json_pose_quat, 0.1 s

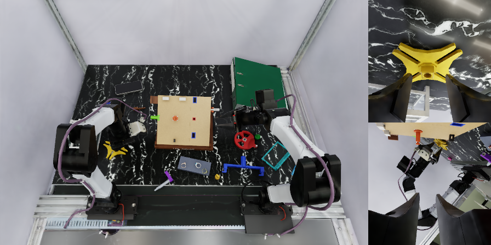R 276 -117 210, 27 79 -56, -77 -18 -62, 24. L 260 323 40, 0 0 -100, -93 -37 0, 51. Camera -178 10 968, 51 1 -86, 0 -100 -1
{"right": {"position": [0.276, -0.117, 0.210], "rotation": [0.461, -0.761, 0.447, 0.096], "gripper": 0.024}, "left": {"position": [0.260, 0.323, 0.040], "rotation": [0.001, 0.829, -0.560, 0.000], "gripper": 0.051}}

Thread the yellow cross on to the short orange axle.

{"left": {"position": [0.261, 0.329, 0.031], "rotation": [0.000, 0.826, -0.564, 0.000], "gripper": 0.052}}
